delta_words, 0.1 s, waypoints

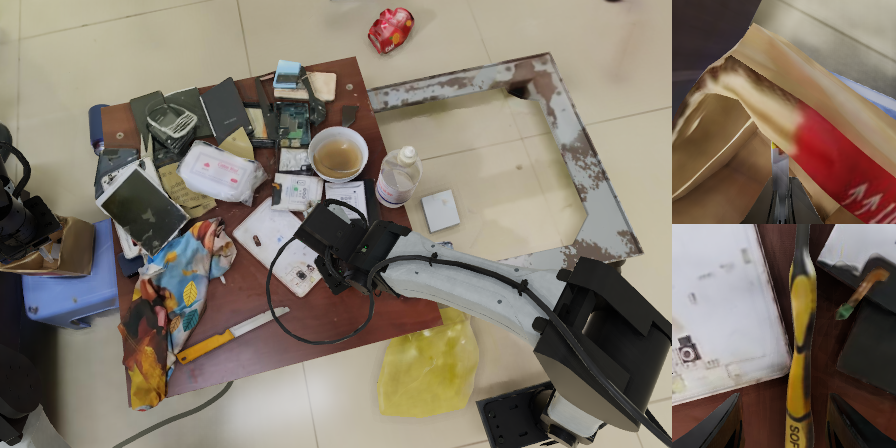R 19 736 182, -15 96 24, 84 -1 54, 42. L -506 712 206, -29 96 1, 73 22 64, 6. Camera 768, 1 95 32, 100 -1 0

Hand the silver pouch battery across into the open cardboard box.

R right 10 down 16 near 4 tipnear 2 tipright 1 close 1 L right 6 down 10 near 6 tipnear 1 tipright 2 close 6
